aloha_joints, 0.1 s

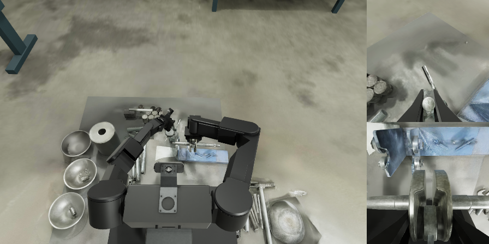R joints -71 22 95 -86 -103 -67 67, 437 -101 297, -17 0 -99, -5 -100 1, 42. L joints 44 -9 -47 45 32 -18 -24, 619 25 227, 58 -53 -62, -68 -74 -1, 12. Camera -165 -41 1421, 55 0 -84, 1 -100 1
[0.764, -0.156, -0.820, 0.789, 0.562, -0.308, -0.426, 0.12, -1.240, 0.376, 1.657, -1.501, -1.805, -1.165, 1.173, 0.42]

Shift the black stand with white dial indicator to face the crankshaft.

[0.777, -0.153, -0.815, 0.795, 0.574, -0.320, -0.422, 0.00, -1.240, 0.376, 1.657, -1.501, -1.805, -1.165, 1.173, 0.00]
